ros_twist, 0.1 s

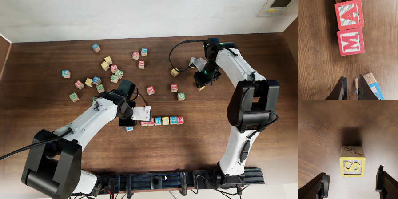R 428 -249 56, -2 0 -100, 46 -89 -1, 57. L 257 86 61, -1 -27 -96, -100 5 0, 15. Camera 70 25 794, 36 -1 -93, -4 -100 0

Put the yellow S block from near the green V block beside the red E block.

right_twist: {linear: {x: -0.001, y: -0.004, z: -0.033}, angular: {x: 0.00, y: 0.00, z: 0.00}}
right_gripper: {position: 0.058}
left_twist: {linear: {x: 0.000, y: 0.000, z: 0.000}, angular: {x: 0.00, y: 0.00, z: 0.00}}
left_gripper: {position: 0.014}
